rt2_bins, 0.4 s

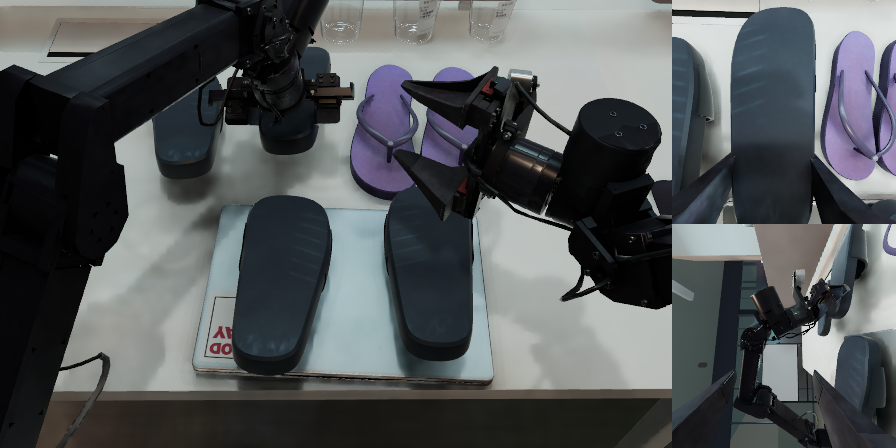R 346 -64 232, 55 83 -1, -1 0 -100, 87. L 517 67 79, 44 -5 -90, -2 -100 5, 70. Camera -119 12 674, 62 -1 -79, 0 -100 1

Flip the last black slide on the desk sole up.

0 128 128 128 128 128 128 1 128 128 116 129 129 127 153
